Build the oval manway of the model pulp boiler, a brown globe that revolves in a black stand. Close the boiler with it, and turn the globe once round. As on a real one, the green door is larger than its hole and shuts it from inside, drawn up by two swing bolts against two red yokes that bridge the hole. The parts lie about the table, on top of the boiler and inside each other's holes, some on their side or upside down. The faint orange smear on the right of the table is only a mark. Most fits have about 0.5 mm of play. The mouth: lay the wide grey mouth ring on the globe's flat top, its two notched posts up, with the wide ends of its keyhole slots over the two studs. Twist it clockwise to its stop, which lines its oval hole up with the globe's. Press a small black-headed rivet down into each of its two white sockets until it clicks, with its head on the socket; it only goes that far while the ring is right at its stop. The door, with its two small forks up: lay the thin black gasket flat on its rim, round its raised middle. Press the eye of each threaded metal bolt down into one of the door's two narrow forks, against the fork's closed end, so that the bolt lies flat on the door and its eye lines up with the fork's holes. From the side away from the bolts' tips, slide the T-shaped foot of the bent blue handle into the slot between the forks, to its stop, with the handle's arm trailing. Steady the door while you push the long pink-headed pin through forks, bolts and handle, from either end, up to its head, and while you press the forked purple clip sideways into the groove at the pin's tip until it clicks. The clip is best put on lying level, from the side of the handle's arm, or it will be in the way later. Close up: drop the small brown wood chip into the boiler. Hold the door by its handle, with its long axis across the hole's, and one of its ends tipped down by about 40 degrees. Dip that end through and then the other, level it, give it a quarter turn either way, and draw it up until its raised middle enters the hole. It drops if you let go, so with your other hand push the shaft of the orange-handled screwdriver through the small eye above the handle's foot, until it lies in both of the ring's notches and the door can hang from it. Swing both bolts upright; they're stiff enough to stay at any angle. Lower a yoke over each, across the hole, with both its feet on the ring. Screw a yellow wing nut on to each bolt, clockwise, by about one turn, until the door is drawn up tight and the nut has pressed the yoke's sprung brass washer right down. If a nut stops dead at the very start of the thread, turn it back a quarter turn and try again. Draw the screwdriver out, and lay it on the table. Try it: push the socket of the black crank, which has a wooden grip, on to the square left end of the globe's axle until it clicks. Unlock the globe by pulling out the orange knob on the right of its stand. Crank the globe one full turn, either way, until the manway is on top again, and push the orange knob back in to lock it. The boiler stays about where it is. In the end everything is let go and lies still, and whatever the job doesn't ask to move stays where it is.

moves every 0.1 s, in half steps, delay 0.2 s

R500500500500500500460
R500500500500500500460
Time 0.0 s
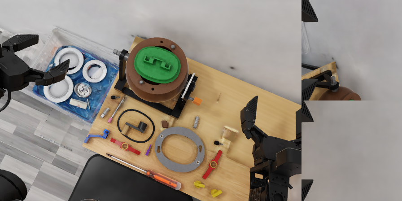C577 R580666288528524593596501471108e537697170 L439671326552556564577499437108e357663229

R500500500500500500460
R500500500500500500460
R500500500500500500466
R500500500500500500477
R500500500500500500488
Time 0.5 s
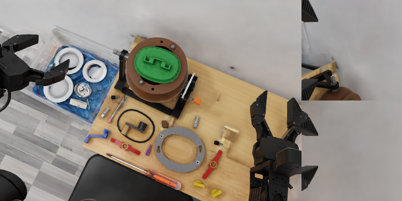C577 R580666288528524593596501471064e537697170 L439671326552556564577499437108e357663229

R500500500500500500495
hold
hold
hold
hold
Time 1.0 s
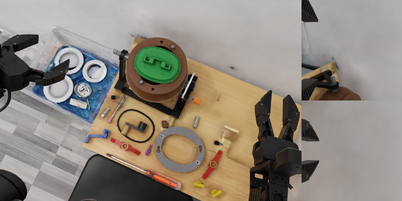C577 R580666288528524593596501471041e537697170 L439671326552556564577499437108e357663229

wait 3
R493512497497498499500e496500491
R472548487490492499500e485498467
R442592471478486500500e470494434
R414628452468478500500e459484407
R391642431465472502500e450472389
R376646412462470504500e447460382
R373634400461470507500e450450389
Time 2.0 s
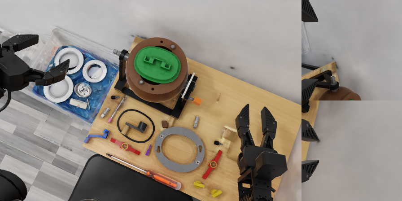C577 R568685281518538591598496483040e530695156 L439671326552556564577499437108e357663229

R381608402465472509500e457446404
R404578415474476508500e467452426
R438546443484484506500e479466451
R472522473492494503500e491484480
R491504494
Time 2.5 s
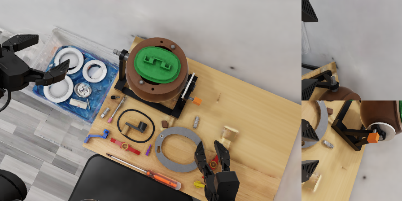C577 R542711259496562578600499507040e520684133 L439671326552556564577499437108e357663229

hold
hold
hold
R498516504e502500499
R495546511e499498496
R497558507e499496496
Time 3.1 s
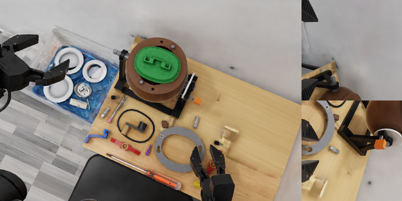C577 R540713258494563577600500508040e519682131 L439671326552556564577499437108e357663229

R500538500e499498498
R502512499
hold
hold
hold
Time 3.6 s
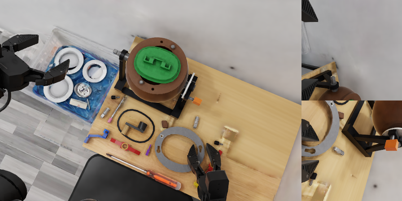C577 R539721259493564577600500508040e518681130 L439671326552556564577499437108e357663229

R502500499500500500460
R502500499500500500460
R502500499500500500470
R502502499498500501477
R500502500498500501477
R500500500500500500477
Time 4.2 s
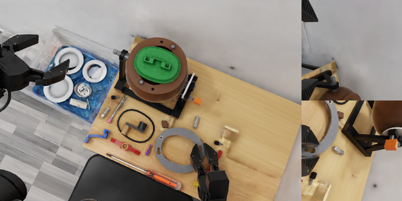C577 R539721259494564577600500508024e519681130 L439671326552556564577499437108e357663229

hold
hold
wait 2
R498486501e502506506
R498456501e505514518
R498444504e506518523
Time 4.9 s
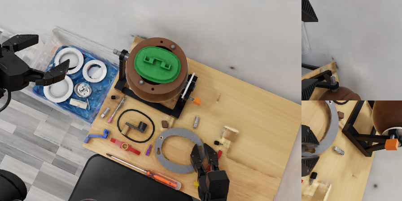C577 R539721259493564577600500508024e519682130 L439671326552556564577499437108e357663229

R498460508e504512517
R498486504
R497496502
R497496502
R497496502
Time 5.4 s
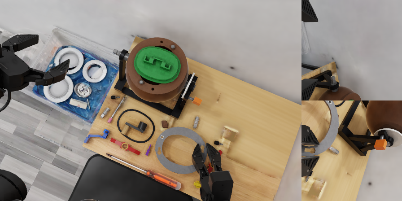C577 R539714259494564576600500508024e519684133 L439671326552556564577499437108e357663229

R498496501
R499496503
R499496503
R499496503
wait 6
R494500502e500500500
R479496512504496502490e500500500
R458490523510488508490e501500502
R437486532513482513490e501502502
R425480536516480516490e502502503
R407466541522478522490e501502504
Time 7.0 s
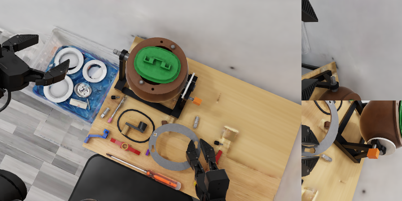C577 R534711262488561579599503513024e519684133 L439671326552556564577499437108e357663229

R398454542525478527490e501502502
R398442538527478530490e502502503
R401424533532478534490e502502503
R411410526536482539490e501502502
R429400519537486545490e502502503
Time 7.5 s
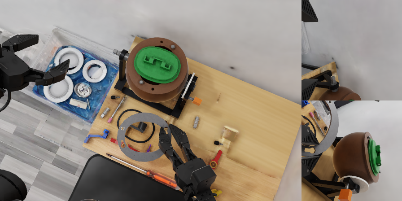C577 R508698273459533585591520536024e520685134 L439671326552556564577499437108e357663229

R454392514537490548490e502504506
R484390508535496551490e502504506
R515390504534504554490e502504506
R549404501531510554490e501502504
R578422498528514556490e501504504
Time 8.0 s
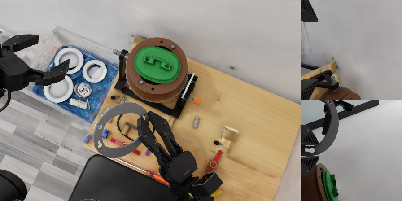C577 R495668277448481583573540555024e520686136 L439671326552556564577499437108e357663229

R603442496524520556490e502504506
R621468493518526555490e501502504
R636496491514528553490e502502503
R638522487509530549490e502502503
R637542482504532545490e502502503
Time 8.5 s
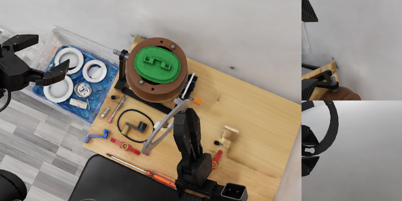C577 R521650276484443580557561555023e520686137 L439671326552556564577499437108e357663229

R628560479499530542490e502502503
R616572475498530537490e502502503
R600574474497528531490e502502503
R578570476493522526490e501502502
R562560478495518521490e501500502
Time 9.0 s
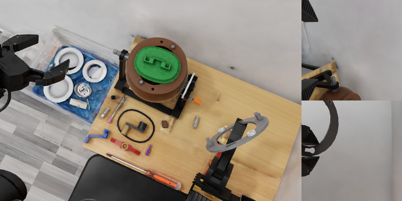C577 R556662270530442576543579543023e520687138 L439671326552556564577499437108e357663229

R544550483496514515490e501500502
R523530492497508509490e501500502
R508512497e502500499
R502504499
hold
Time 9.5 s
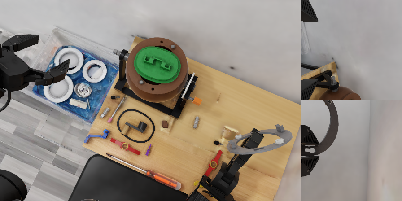C577 R568673266548450572536586535023e520687138 L439671326552556564577499437108e357663229

hold
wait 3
L522488493498514508460
L542476487495528518460
L547466488497534521460
L544468487497534521460
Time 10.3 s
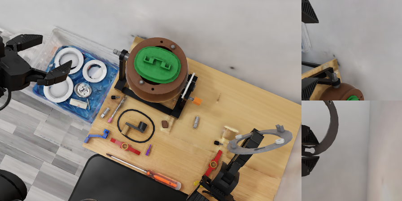C577 R568673266548451573536586535023e520687138 L441671325554558561575500434105e356661232

L546468486495532521460
L545468489495532521468e507402582
L547470490496534519480
L548474489497532521492
L550478488496532522500
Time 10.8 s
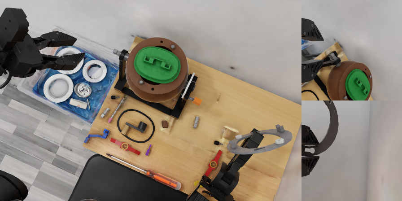C577 R568673265548451573536587535023e520687138 L455662320558572538547509412037e355636257

L554480490495534521500
L555486492495532521500
L558492493495532521500
L562498495495534521500
L563502496495532521500
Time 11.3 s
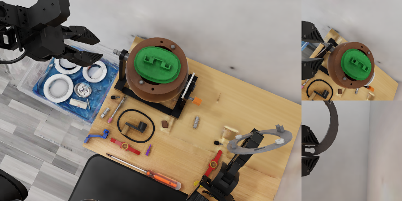C577 R568673265548451573536587535023e520687138 L469657317551584518516511402033e366614275

L564510498495532521500
L568512500495532521500
L563514501495530521500
L553512503495526518500
L541510504495520513500
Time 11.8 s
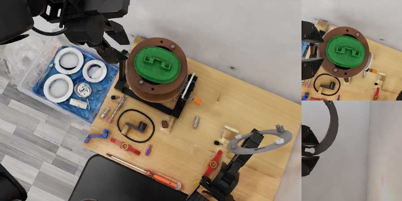C577 R568673265548451573536587535023e520687138 L485658316538593500484507402033e387598287

L530516502497514509500
L521520503499508506500
L514520500499506506500
L512516499498506504500
L510514501498506504500
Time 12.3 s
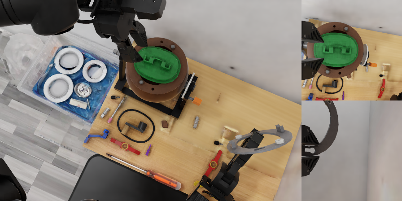C577 R568673265548451573536587535023e520687138 L494661316528596493469502405033e401593291

L508512502
L509512499499504503500
L510510501
L507510500499504503500
L503506501
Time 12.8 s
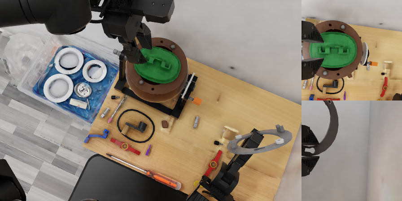C577 R568673265548451573536587535023e520687138 L496664316526596491465501406033e405593293

L502504499
hold
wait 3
L501512502
L501522502
L499524498
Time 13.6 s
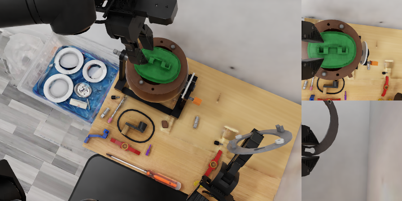C577 R568673265548451573536587535023e520687138 L497665316524597491464500407033e407593293

L498514497
L497512499
L498512501
L497514499
L499514498
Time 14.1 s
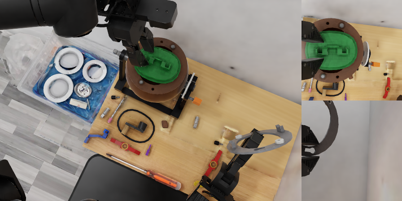C577 R568673265548451573536587535023e520687138 L498669316524597491464500407033e407595294

L499514498
L499512498
L499506498
hold
hold
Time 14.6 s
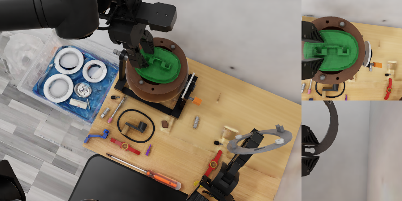C577 R568673265548451573536587535023e520687138 L498672316524597491464500407033e407596294

hold
L498500501500500500467
L498500501500500500467
L500500500500500500476
L500500500500500500483
L500500500500500500483
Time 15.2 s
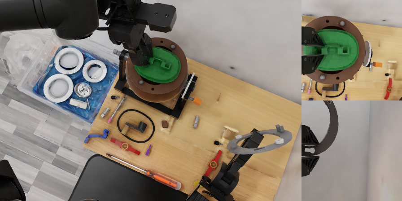C577 R568673265548451573536587535023e520687138 L498672316524597490463500407017e407596294

L500500500500500500483
L500476500
L500450500
L512452475
L521468449501500502490
L525480430
L516486460
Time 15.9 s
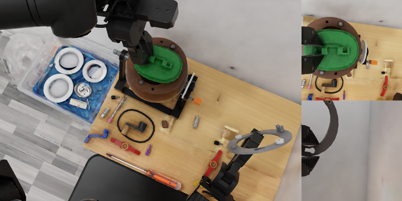C577 R568673265548451573536587535023e520687138 L498666313524597490464499407018e408593293

L516486460500502500490
L519484446
L526478432499504503490
L516484460
L518486462
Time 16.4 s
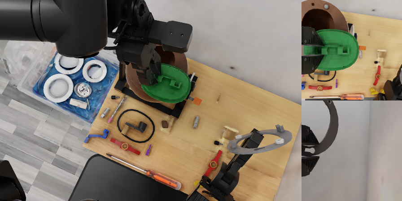C577 R568673265548451573536587535023e520687138 L503663298522597488464497407018e412590292

L519486446
L526482432501502502490
L516488460
L519500463
L523514451500502500490e527482489
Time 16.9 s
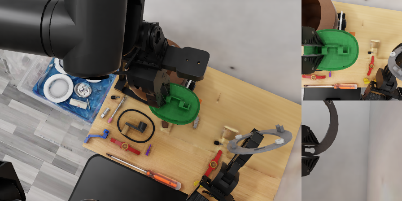C577 R568673265548451573536587535023e520687138 L508660285520597488463496407018e419586291

L527518436e534478487
L520536455
L520554465502504499490
L517566467
L513568469500506500490
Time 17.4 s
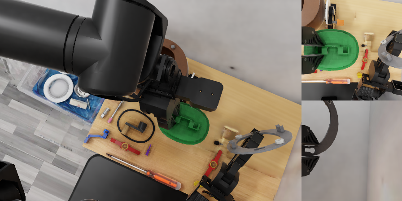C577 R568673265548451573536587535023e520687138 L513666273521597488462497408018e425584290

L512568475500506500490
L512570478499506498490
L506542484
L506544484
L515556483502502499490
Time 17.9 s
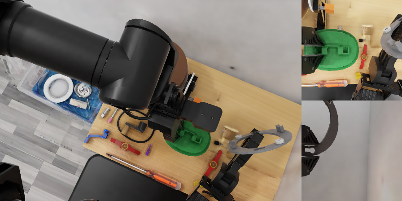C577 R568673265548451573536587535023e520687138 L517682267522597488458498409018e431591293

L510572476500504500490
L506544484
L506542484500504500490
L513556484
L509566477500504500490
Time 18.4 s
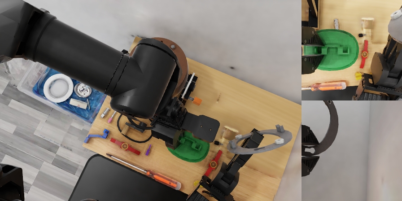C577 R568673265548451573536587535023e520687138 L520694264522597488456499410018e436598296

L506544484
L503534491
L505534497
L502534496
L504528495500502500490
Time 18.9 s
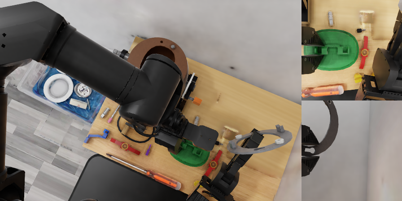C577 R568673265548451573536587535023e520687138 L521705261523597488455500411018e441604297

L503522498e503528505
L503518498e500528507
L503512498
L504510499
L504512499
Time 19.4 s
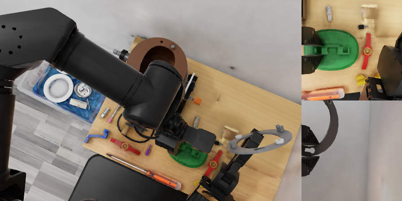C577 R568673265548451573536587535023e520687138 L522713260522597488454500411018e443610298

L503512498
L503510498
L503504501
Le497510502
hold
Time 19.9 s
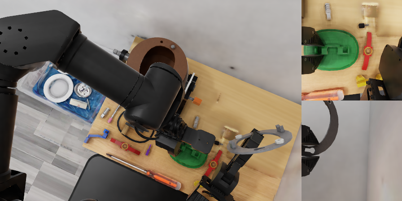C577 R568673265548451573536587535023e520687138 L522715260522597488454500411018e443612298

hold
L504498502
L504498502
hold
hold
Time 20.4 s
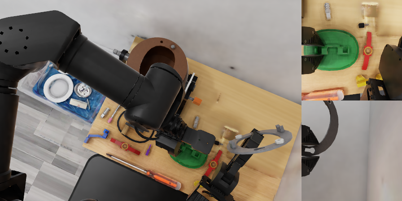C577 R568673265548451573536587535023e520687138 L522715260523597488454500411018e443614298

hold
L500508500
L500516500
L500518500
L500510500
L499508498
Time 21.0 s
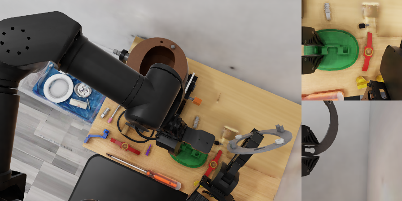C577 R568673265548451573536587535023e520687138 L522717260523597488454500411018e443615299

L499512498e495518503
L499514498499500498490e493522504
L499512498
L501506497
L499504498
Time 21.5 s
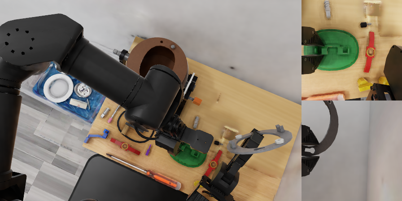C577 R568673265548451573536587535023e520687138 L522720260523597488454500411018e443618299

hold
hold
L499502498500502500519
L499500498500502500519
L498500497500500500517
L498500497500500500508
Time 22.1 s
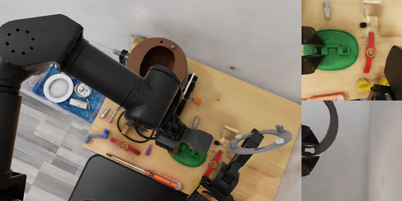C577 R568673265548451573536587535023e520687138 L522720260524596488454500411018e442619299

L499476498
L500452500
L505448497487492499500
L506462491476482500500
L507470493471476500500
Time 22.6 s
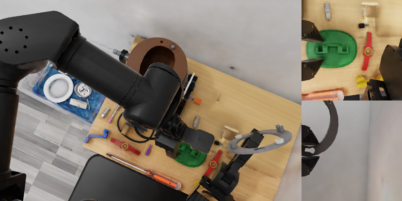C577 R568673265548451573536587535023e520687138 L522715259524596486454498411035e441616299

L508472490469478501500
L509470492468478500500e470524508
L510470491470478498500e468524507
L509468492470478498500
L510464493470478498500
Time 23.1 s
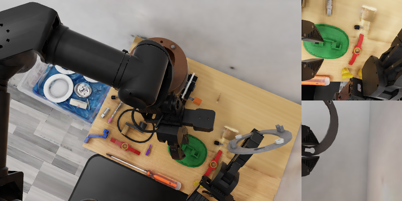C577 R568673265548451573536587535023e520687138 L524706256528590466472474408035e434618301

L512462497468478500500
L512460497467480498500
L514458500469480497500
L513456501469480497500
L514452503468480495500
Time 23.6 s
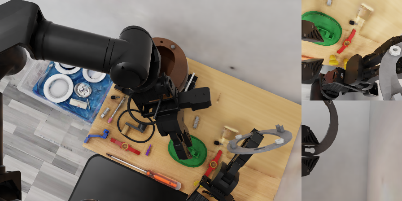C577 R568673265548451573536587535023e520687138 L527696254537577448489448415035e426622302

L516452506468480495500
L516448509469480494500
L516446513469482494500
L517444518468482492500
L519442521468480492500
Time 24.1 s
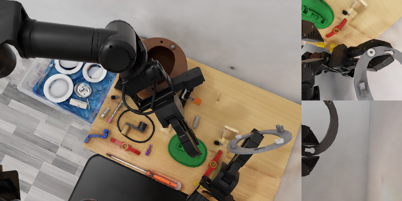C577 R568673265548451573536587535023e520687138 L530683255550558436500426433035e419626302

L517440525468480492500
L517438529467482491500
L520436533469482490500
L520436533470482491500
L520456515478488493500
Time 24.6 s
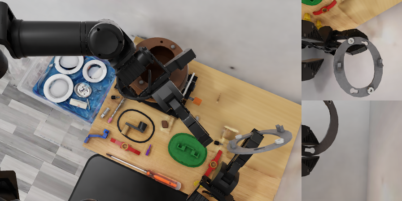C577 R568673265548451573536587535023e520687138 L535668260564536432503410456035e414629302

L518482502489492495500
L516492492493496497500
L512492489494498499500
L512492492
L512494492497500499500
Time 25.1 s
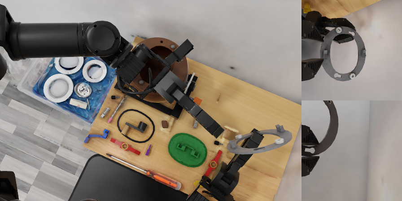C577 R568673265548451573536587535023e520687138 L540659264572521434501404471035e412631301

L512492492494498499500
L511494495
L507496493
L504498495
hold
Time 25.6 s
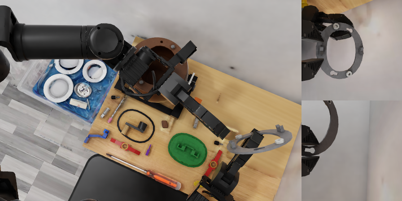C577 R568673265548451573536587535023e520687138 L542657263574518435501403475035e413631301

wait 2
L510502491
L517504486
L517504482
L509502489
L506502491
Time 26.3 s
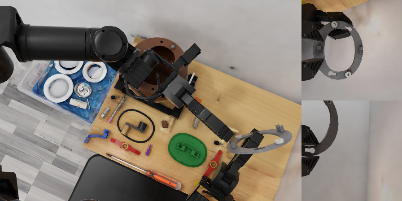C577 R568673265548451573536587535023e520687138 L545657261574518435501403475035e415632302

L509504492
L509504489
L509504489
L509504489
L508504490
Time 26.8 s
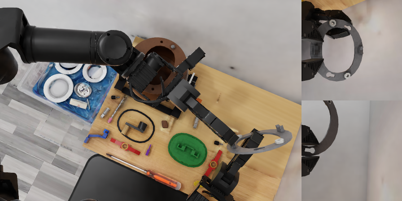C577 R568673265548451573536587535023e520687138 L547658259574518435501403475035e418632302

L503502493
hold
hold
hold
L499502498499500498464
L499502498499500498464
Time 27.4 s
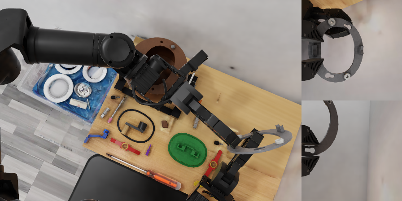C577 R568673265548451573536587535023e520687138 L549658258574518435501403475035e419633302

L500500500500500500473
L500500500500500500481
L498500501500500500481
L498500501500500500481
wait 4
R500500500500500500522
R500500500500500500522
R500500500500500500519
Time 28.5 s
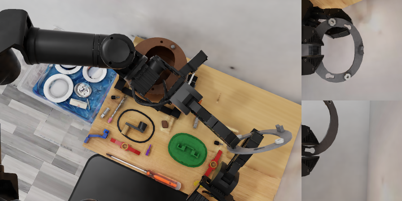C577 R568673266548451573536587535023e520687138 L549659257574517435501403475020e419633302

R500500500500500500509
hold
hold
hold
hold
